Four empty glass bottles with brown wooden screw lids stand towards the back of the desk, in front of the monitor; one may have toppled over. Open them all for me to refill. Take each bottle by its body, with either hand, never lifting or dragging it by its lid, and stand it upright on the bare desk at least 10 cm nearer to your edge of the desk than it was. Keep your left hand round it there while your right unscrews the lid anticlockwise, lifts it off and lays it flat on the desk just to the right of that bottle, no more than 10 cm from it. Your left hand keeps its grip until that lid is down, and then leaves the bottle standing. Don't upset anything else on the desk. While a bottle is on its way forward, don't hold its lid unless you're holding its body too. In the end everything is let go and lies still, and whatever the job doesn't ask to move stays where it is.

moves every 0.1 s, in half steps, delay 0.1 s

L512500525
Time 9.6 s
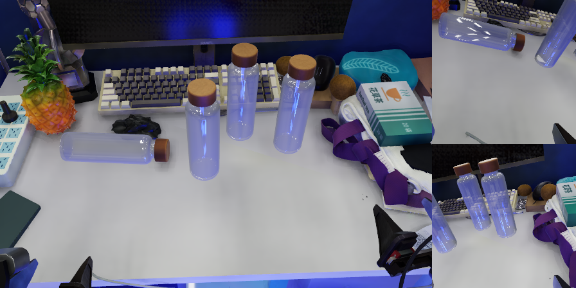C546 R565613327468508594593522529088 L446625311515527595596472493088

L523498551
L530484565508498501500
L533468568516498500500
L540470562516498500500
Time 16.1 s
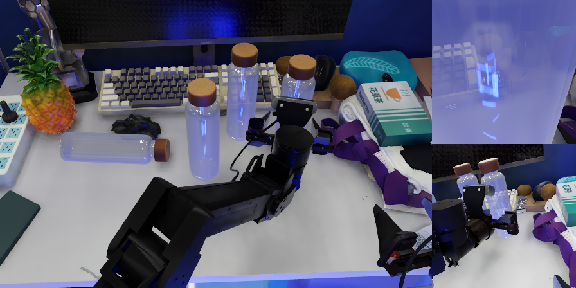C546 R565613327468508594593522529088 L540636400520512597598499480074

L502504500500502500460
L502502500500502500460
L502502502500502500460
L502502500500502500460
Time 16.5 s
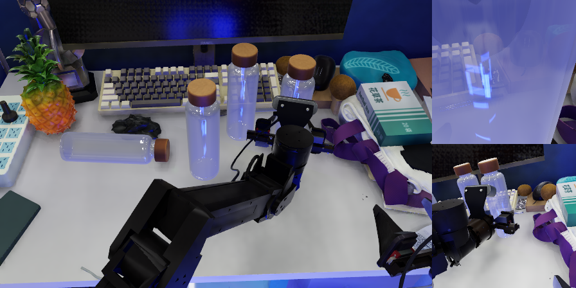C546 R565613327468508594593522529088 L541636400520512597598500480062

R491474505496504498486 L500480500502502500490
R483450512490508497486 L500458500506502499490
R482432516488512497491 L501452490506508499490
R484434517486516495500 L502444480508516497490
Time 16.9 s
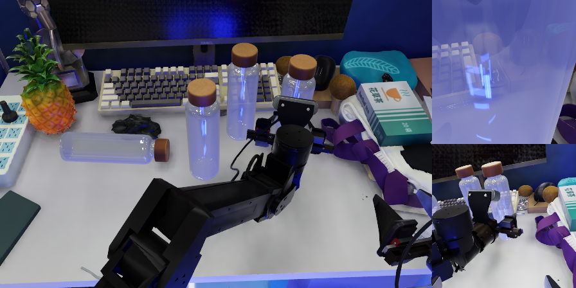C546 R562604329471513595594522526074 L540636399521513597598502478062

R484440517486516495500 L505442468511524493490
R484440517486514495500 L506442460511532489490
R484444517484514494500 L506442456511534489490
R480446518484516494500 L507446454511536489490
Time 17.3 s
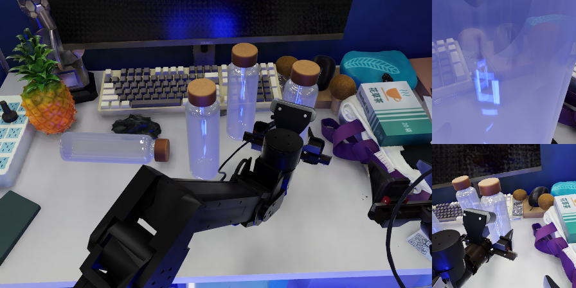C546 R558592332479521595596520517074 L541635391538516591592501462062

R476456520481518492500 L509448455511536489490
R476464522479520492500 L509450453511536489490
R472474523477522492500 L509452451511536489490
R467482525475524491500 L509450451511536489490
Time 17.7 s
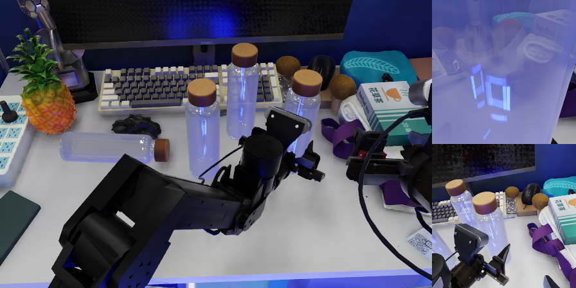C546 R551584337490534593599516504074 L541635381556516581582499443062

R463492528473526489500 L509454451511536489490
R463498530471528489500 L509456451511536489490
R461506530469530487500 L509460449511538489490
R463508528471530487500 L509464449511536491490
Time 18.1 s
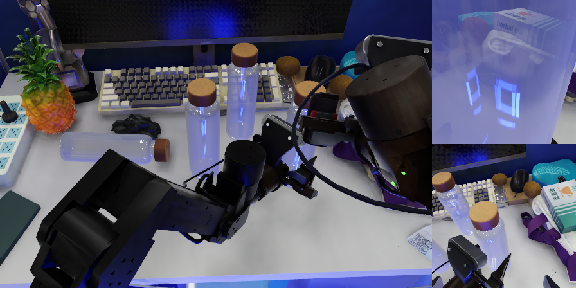C546 R541582343507550586599509487074 L542634372573515567568496427062

R482508514481522490500 L507462469511524491490
R493514513487520493500 L506468477511520493490
R494512519489520493500 L504476478509518493490
R492516521489518493500 L502480478509518495490
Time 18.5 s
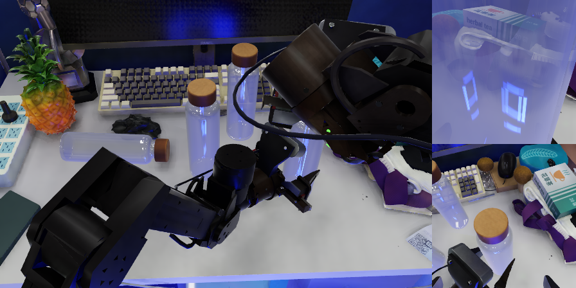C546 R536584347519559578597503474074 L543636366581515556558495418062

R503518514493514493500 L503480488509510495490
R509514513498512496500 L505486494509506495490
R509512511500510498500 L502488496507504495490
R507510511500508496500 L504492496507504495490
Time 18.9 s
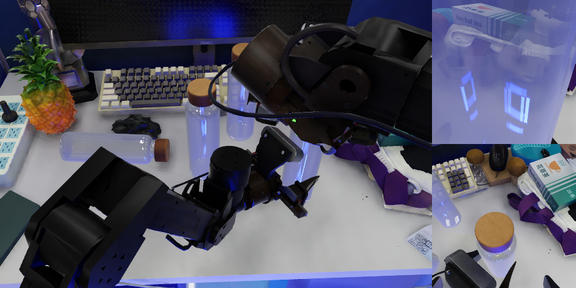C546 R535588350525562574595500468074 L543636365583514554555496417062

R507508511500508496500 L502496496504504496490
R507508511500508496500 L502500496504504498490
R509508509500508496500 L502504496
R509504507500506496500 L502506496
